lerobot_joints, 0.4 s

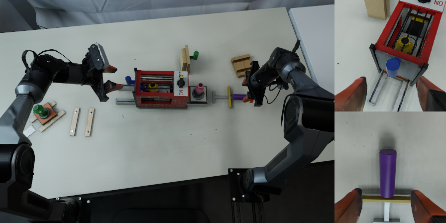R joints -16 108 -64 11 54 77, 318 -360 67, 2 13 -99, -98 18 0, 48. L joints 0 105 -73 -53 57 96, 376 96 176, 17 -69 -71, -97 -24 0, 53. Camera 6 -2 869, 32 -7 -94, -14 -99 2
{"right_j1.pos": -16.2, "right_j2.pos": 107.7, "right_j3.pos": -63.6, "right_j4.pos": 11.2, "right_j5.pos": 54.3, "right_j6.pos": 76.6, "right_grip.pos": 48, "left_j1.pos": -0.4, "left_j2.pos": 105.4, "left_j3.pos": -73.0, "left_j4.pos": -53.0, "left_j5.pos": 56.9, "left_j6.pos": 96.3, "left_grip.pos": 53}

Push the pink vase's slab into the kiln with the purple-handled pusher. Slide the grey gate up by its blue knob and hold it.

{"right_j1.pos": -15.6, "right_j2.pos": 109.6, "right_j3.pos": -62.1, "right_j4.pos": 12.0, "right_j5.pos": 50.6, "right_j6.pos": 75.7, "right_grip.pos": 48, "left_j1.pos": -2.0, "left_j2.pos": 107.1, "left_j3.pos": -72.6, "left_j4.pos": -54.9, "left_j5.pos": 54.7, "left_j6.pos": 97.6, "left_grip.pos": 43}
